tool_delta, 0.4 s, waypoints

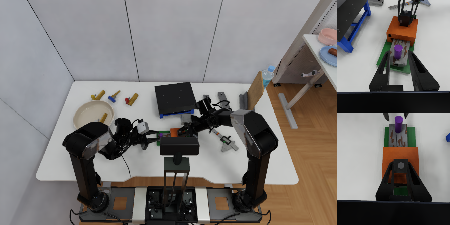R 64 793 412, -77 64 -4, -5 0 100, 22. L -46 794 398, 90 34 29, 30 0 -95, 34. Camera 853, 1 83 56, 100 -1 0

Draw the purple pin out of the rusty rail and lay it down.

R500500500500500500478 L497500515501500500501
